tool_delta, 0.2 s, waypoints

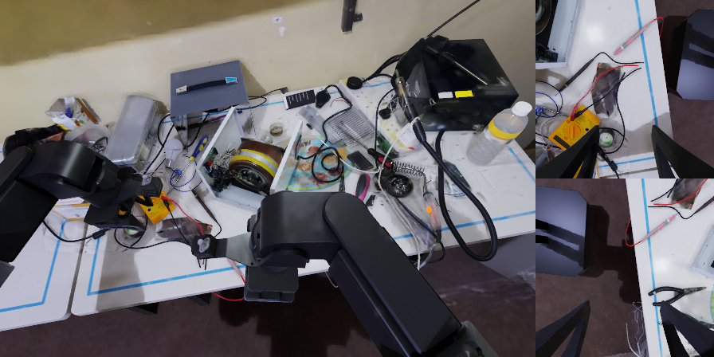R -51 464 127, -25 97 0, 0 0 100, 70. L -290 489 243, 23 97 -1, -5 0 -100, 50. Base. Camera 697, -8 84 54, 100 9 0

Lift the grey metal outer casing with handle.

R500500500500500500501 L500500500500500500499 B510496502
